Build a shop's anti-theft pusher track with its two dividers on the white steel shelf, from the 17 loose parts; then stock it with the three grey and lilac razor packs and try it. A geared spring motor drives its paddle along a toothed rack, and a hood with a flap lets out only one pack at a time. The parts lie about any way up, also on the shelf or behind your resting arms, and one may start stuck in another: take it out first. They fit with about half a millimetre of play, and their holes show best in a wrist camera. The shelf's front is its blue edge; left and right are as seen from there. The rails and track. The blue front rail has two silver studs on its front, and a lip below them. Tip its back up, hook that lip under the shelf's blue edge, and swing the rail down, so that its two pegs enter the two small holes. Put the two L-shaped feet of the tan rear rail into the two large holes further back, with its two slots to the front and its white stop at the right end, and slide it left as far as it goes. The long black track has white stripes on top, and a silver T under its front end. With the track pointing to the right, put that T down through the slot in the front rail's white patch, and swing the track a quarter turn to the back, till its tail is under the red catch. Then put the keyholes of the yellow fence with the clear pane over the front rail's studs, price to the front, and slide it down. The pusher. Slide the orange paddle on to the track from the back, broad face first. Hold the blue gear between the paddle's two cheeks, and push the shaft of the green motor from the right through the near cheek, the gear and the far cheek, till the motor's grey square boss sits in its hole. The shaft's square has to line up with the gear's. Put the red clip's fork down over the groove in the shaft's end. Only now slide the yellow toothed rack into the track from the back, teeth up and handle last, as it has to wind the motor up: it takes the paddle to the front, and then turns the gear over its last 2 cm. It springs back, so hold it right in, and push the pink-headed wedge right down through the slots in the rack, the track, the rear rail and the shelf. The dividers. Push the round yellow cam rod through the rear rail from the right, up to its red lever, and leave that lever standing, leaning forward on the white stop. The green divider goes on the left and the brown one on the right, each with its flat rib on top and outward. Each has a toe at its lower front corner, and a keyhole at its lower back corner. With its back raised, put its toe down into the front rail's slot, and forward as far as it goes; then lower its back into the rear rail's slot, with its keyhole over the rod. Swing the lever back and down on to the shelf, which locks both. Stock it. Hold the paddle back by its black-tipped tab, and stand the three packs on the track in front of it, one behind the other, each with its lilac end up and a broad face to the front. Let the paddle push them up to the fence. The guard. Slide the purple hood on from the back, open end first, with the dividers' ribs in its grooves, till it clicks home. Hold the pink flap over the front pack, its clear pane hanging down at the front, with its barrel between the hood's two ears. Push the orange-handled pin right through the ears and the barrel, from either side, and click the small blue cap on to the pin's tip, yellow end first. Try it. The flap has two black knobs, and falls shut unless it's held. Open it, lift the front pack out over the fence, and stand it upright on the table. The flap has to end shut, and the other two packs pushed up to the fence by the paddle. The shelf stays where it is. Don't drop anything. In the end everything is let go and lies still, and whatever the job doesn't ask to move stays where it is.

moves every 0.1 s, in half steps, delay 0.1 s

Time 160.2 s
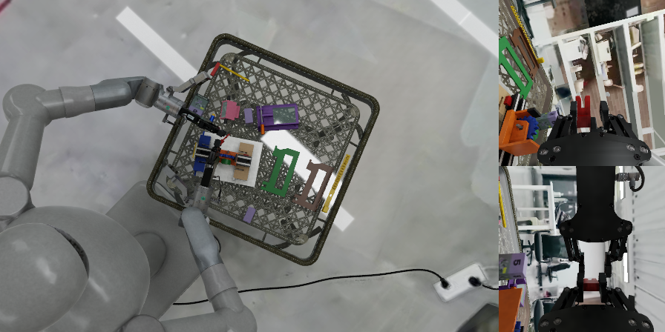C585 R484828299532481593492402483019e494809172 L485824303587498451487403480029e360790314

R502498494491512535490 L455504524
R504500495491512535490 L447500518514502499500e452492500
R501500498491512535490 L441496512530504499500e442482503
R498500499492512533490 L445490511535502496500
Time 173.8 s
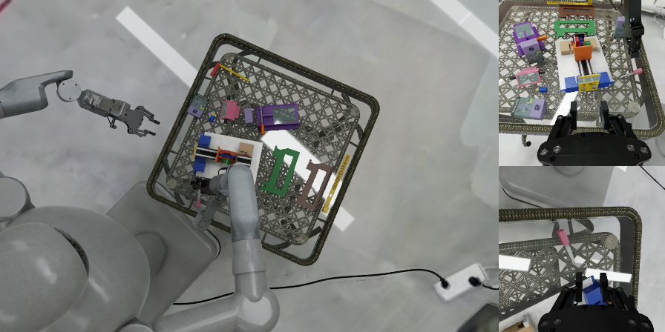C585 R466852263453588494418459539022e507776191 L434828308582549470465501406029e311766302

R491514492501474469500e495452536
R498514493502474467500
R494518492502476470500
R491524492501476469500
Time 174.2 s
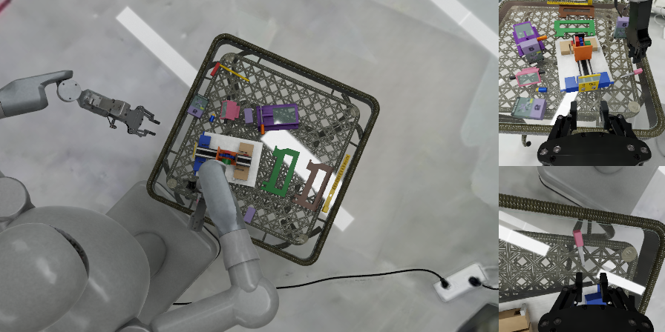C585 R465856262476596489405479523022e505770197 L434828308582549470465501406029e311766302

R492524493501482477500e486466538
R493520496502488486500e489464530
R507514498501492487500
R500514500499494492500
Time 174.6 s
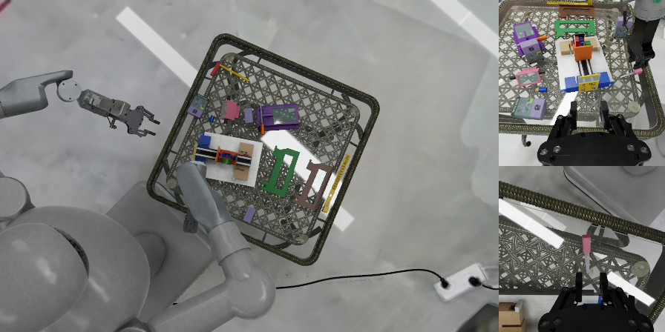C585 R463860261491599488401492512022e503766203 L434828308582549470465501406029e311766302

R498514499501496493500
R498516499501496493500e491486516
R498516496501494493500e489482519
R501508498501494493500
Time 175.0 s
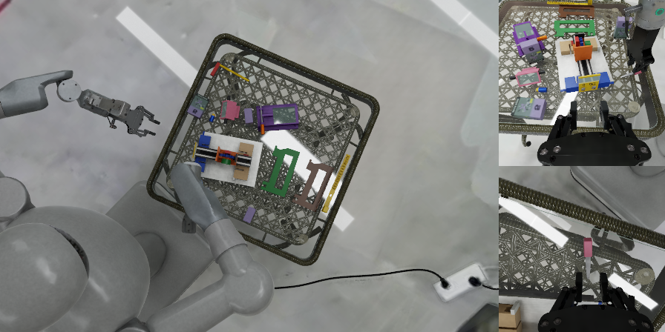C585 R463864260496599488400497508022e502766205 L434828308582549470465501406029e311766302

hold
hold
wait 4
R500516500
R501530498500500497500
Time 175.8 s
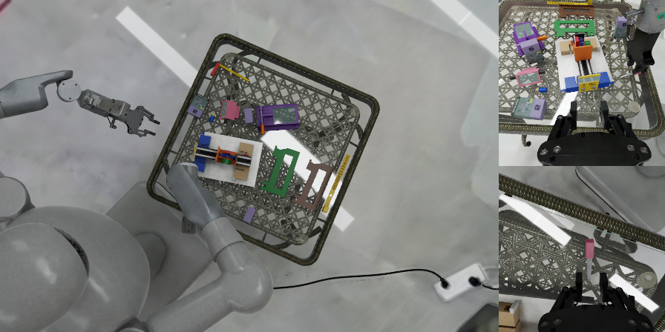C585 R464865260499599488400500506022e501765207 L434828308582549470465501406029e311766302

R498526496
R498522496
R500520497
R498518496
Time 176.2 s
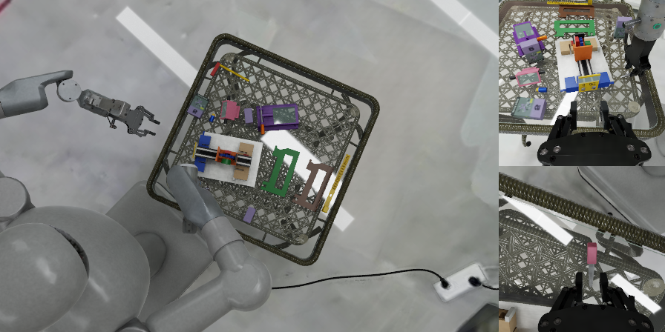C585 R464870260500599488400501506022e500767208 L434828308582549470465501406029e311766302

R498516499
R498516499e496496507
R498518496e496496507
R504510498
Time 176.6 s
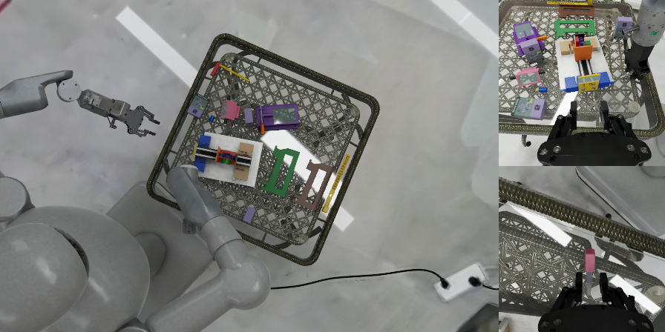C585 R463872259500599488400500506022e500769208 L434828308582549470465501406029e311766302

R503508500
R500510500
R498508499500500500479
R498504499500500500479
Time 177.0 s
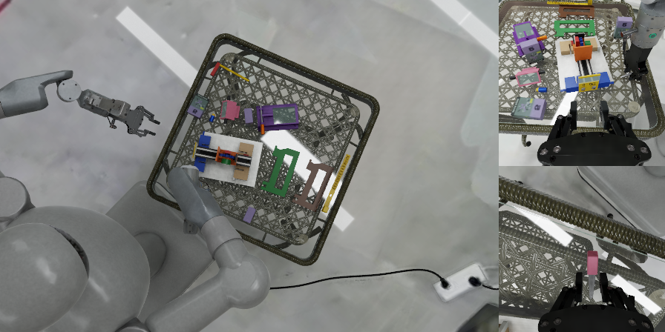C585 R464874259500599488400501506017e499769209 L434828308582549470465501406029e311766302

R500502500500500500489
R498502499500500500494
R498502499500500500494
R498502499500500500494
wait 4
R500470500502504504494
R500440500502506507494
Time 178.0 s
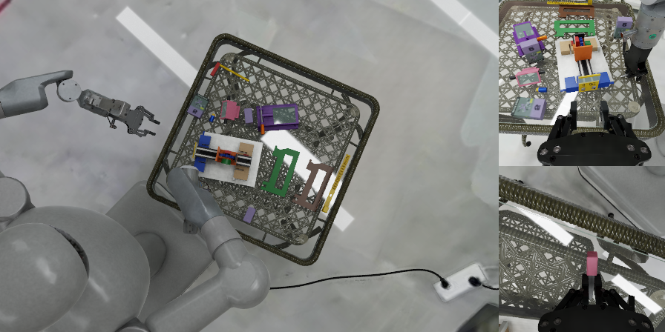C585 R463873259500599488400501506007e500768208 L434828308582549470465501406029e311766302

R505446507502506504494
R509458511506514511494
R509456511510524522494
R514454515512530526494
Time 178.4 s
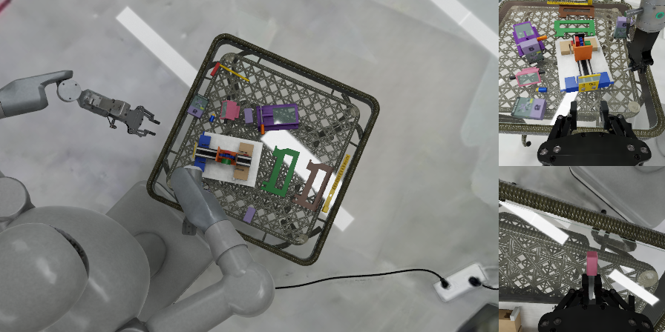C585 R464864260493599491401494513007e503764204 L434828308582549470465501406029e311766302

R512460516510530525494
R511464515510530525494
R512466513512530526494
R512468513512530526494
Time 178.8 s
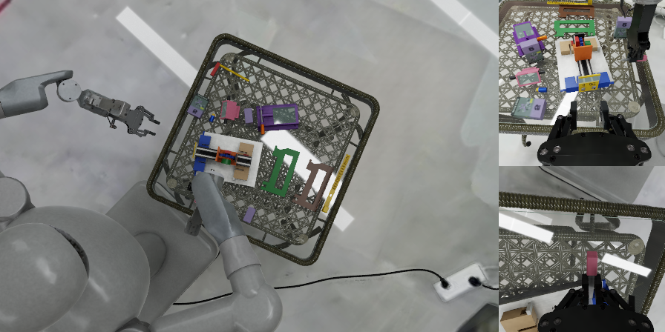C585 R466856263473596504410473533007e508763191 L434828308582549470465501406029e311766302

R511470512509532526494
R509470514509530526494
R512472513512530526494
R512472513512530526494
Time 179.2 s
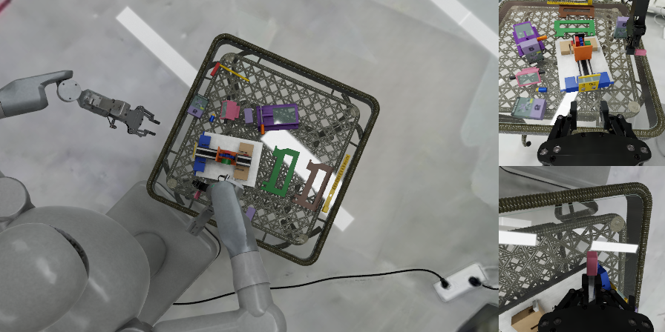C585 R468851266460590516423457547007e511764182 L434828308582549470465501406029e311766302

R511472512510530528494
R511472512510530528494
R514474512509530526494
R514474512510530525494
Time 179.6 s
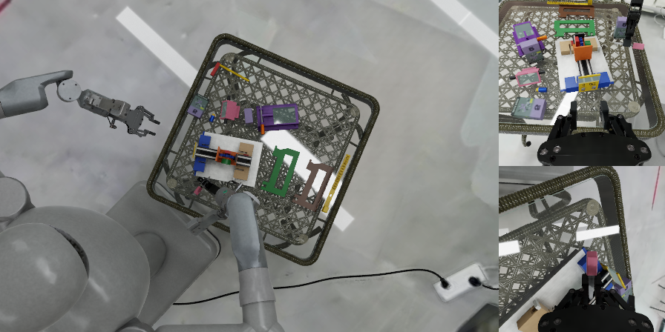C585 R470846268449580532443441557007e512766173 L434828308582549470465501406029e311766302

R512474513512530526494
R511474512510530528494 L506486481498490490500
R514476512509530526494 L512474462493478481500
R514474512510528525494 L515480444490476478500
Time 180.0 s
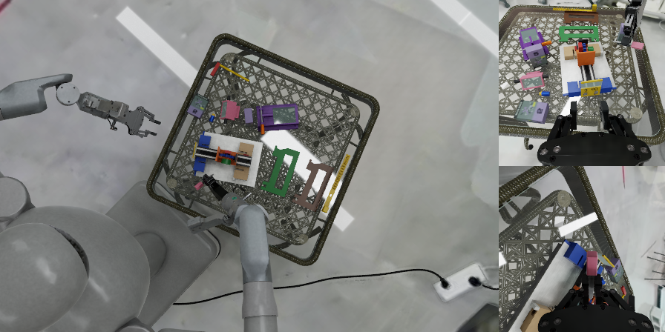C585 R473840271444566551470427562007e512769163 L435825305588541476473502404029e309765301

R514474512512528526494 L519488439490476478500
R514476512512530526494 L524494436490476478500
R514478512509530526494 L524496436490478478500
R512476511510530528494 L529496433490478478500
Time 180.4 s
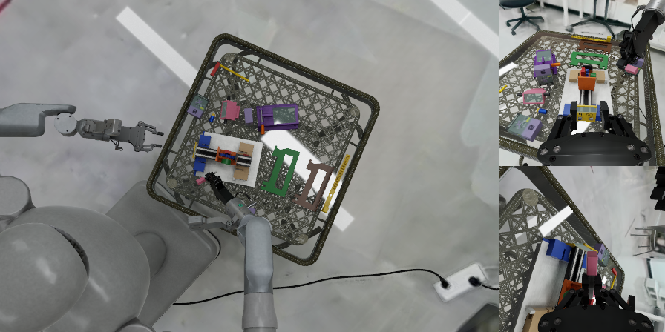C585 R475836274445553565493420560007e511771157 L440822296596526490490501401029e308766300

R514476512512530526494 L532498435488478477500
R515478510510528525494 L536498431488478477500
R515478510509528526494 L538500432488478477500
R515478510509530526494 L545496430487480475500
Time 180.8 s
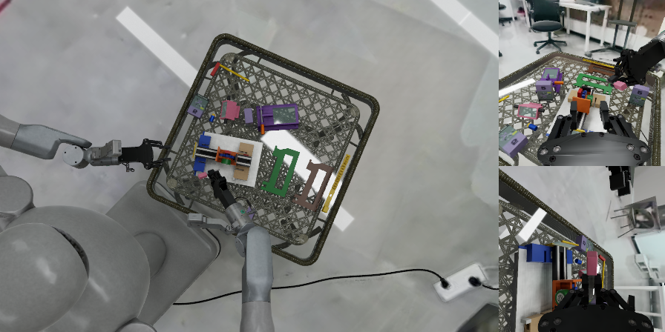C585 R478831277453536580523417551007e509774152 L448820285599506510511495401029e319778306

R515478510510528525494 L548500436487480478500
R509486505507516517494 L530502457492488488500
R507490504505514512494e493514486 L532500472494494492500e539558489
R510486506505516512494 L539498486497490492500e542556486
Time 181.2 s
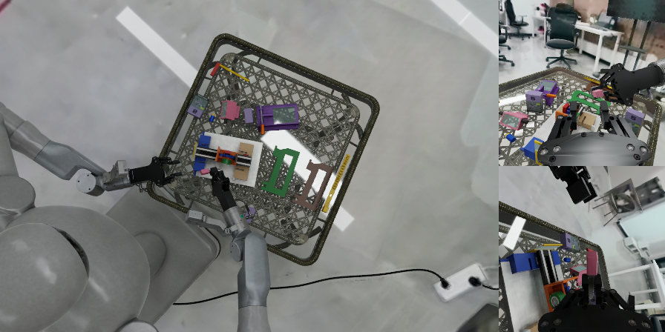C585 R479828279461526588540418542007e508776149 L455819277598496521520489403029e332793307

R509490505505514512494 L540496485495492490500
R509490505504512511494 L533498484497494492500
R507492504503510508494 L526496491498494493500
R507490504505510510494 L521498494
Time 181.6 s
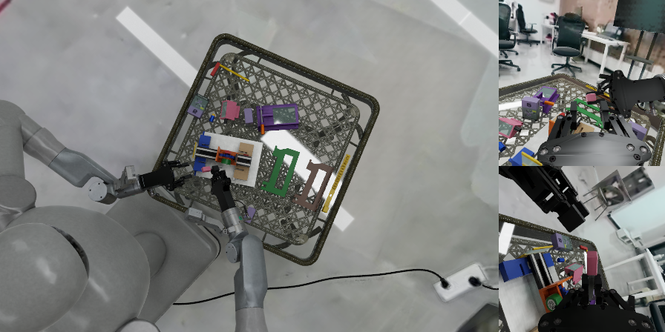C585 R480827280466522591548420537007e508777147 L461819275596492526525485404029e339801306

R509490502505510510494 L517498502
R510490504503510508494 L517498504
R510490504503510508494 L517496504
R509490505505512510494 L517496504
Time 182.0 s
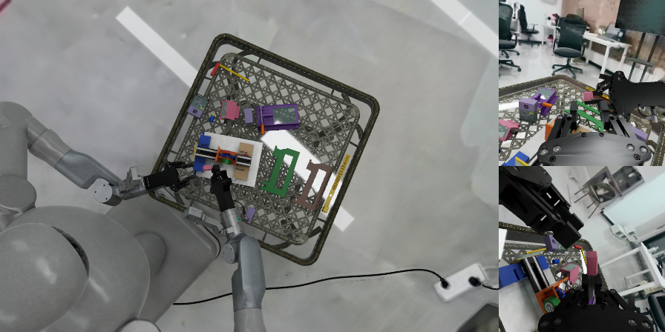C585 R481825280471517594555422531007e507778147 L465819275596491527525484405029e342803305

R507492504504512511494 L517496504
R504494501502506507494 L511496502
R504496501 L504496501
R506496502
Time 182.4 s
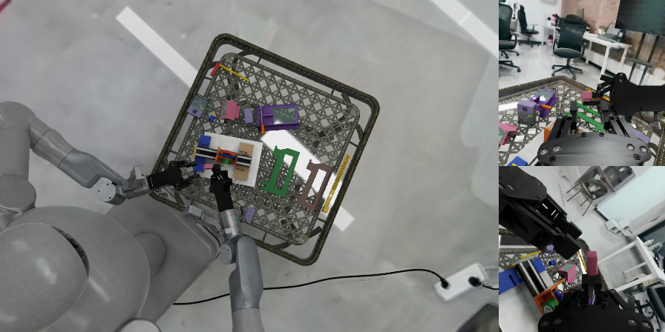C585 R481825281475515596559424528007e507779147 L467819275596491527525484405029e344803305

R507496501
R507496501
R506496500
R506496502
R506496502
R507496501
R506496500
R506496500
R506496502
R506496502
R506496500
R506496500
R504496501
R504496501
R504496501
R504496501
R504496501
R504498501
R504498501
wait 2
L516500503502500501500
L527500508502502504500
